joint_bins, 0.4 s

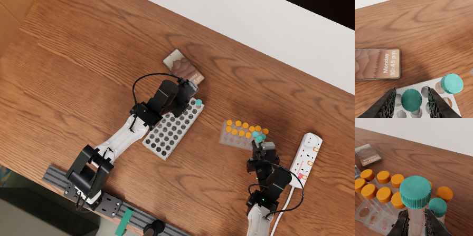R joints -4 93 38 28 -34 -16, 417 -185 139, 77 50 -38, 54 -84 -1, 14. L joints -15 103 68 -8 11 5, 466 101 143, 65 -34 -68, -42 -90 5, 32. Camera 159 -11 1470, 16 8 -98, 44 -90 0

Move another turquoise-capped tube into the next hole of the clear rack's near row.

128 129 129 127 127 128 26 128 128 128 127 128 128 91
